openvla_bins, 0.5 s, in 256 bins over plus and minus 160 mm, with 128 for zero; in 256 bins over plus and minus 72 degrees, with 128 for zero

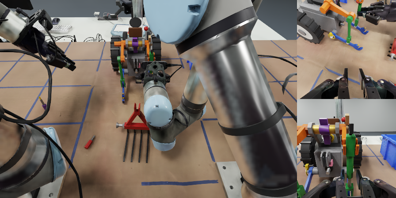R 12 -116 728, -5 -51 86, 100 -3 4, 27. L -278 -122 619, 55 41 73, 42 62 -66, 24. Camera 562, 1 -71 -70

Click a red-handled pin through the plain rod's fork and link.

118 140 98 120 127 130 78 128 128 128 128 128 128 70
